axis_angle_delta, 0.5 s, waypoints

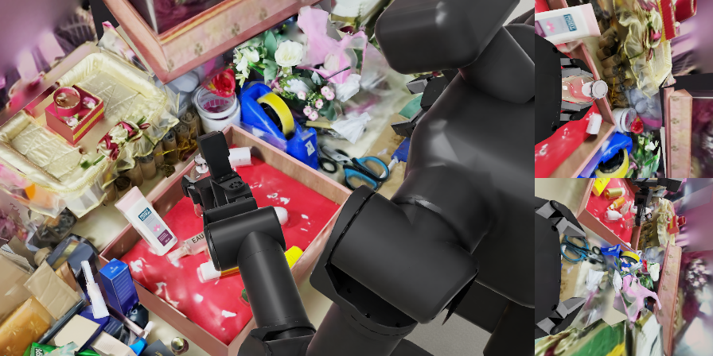R 267 -345 157, 80 18 -57, 25 -97 4, 107. L 506 -22 96, 78 -38 -50, -44 -90 0, 51. Camera -119 631 1202, 37 -51 -78, -81 -58 0

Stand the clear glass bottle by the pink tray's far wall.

left position: 0.0 -0.2 -0.3; rotation: -0.16 -0.28 -0.95 0.1; gripper: 1.1
